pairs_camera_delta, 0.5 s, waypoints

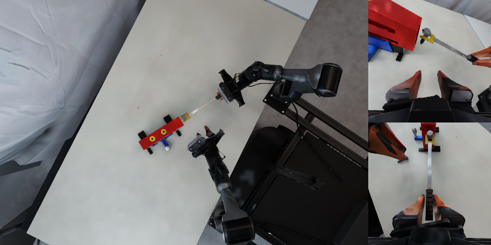R 158 -116 1371, -47 33 82, -52 -85 5, 16. L 80 42 1385, -23 -64 73, 69 -64 -34, 37. Camera 1469, 0 -4 -100

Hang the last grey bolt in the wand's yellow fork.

R: position x=+0 y=+0 z=+3 rotation rx=+1.1 ry=+0.4 rz=-1.5 grip=-16 | L: position x=-18 y=+31 z=+21 rotation rx=-26.1 ry=+7.2 rz=-7.7 grip=-1
